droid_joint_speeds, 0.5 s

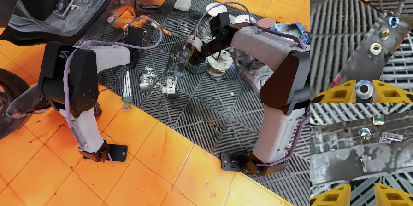R joints 16 138 115 -45 -29 -48, 502 -78 58, 17 56 -81, 94 -33 -3, 26. L joints -15 123 81 -4 -23 -20, 540 231 59, 71 21 -67, 25 -97 -3, 17. Camera 75 68 565, 30 5 -95, 7 -100 -3

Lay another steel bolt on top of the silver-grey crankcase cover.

[0.01, 0.03, 0.01, 0.02, 0.00, 0.01, 0.72, 0.01, 0.04, 0.02, 0.00, 0.00, 0.00, 1.00]
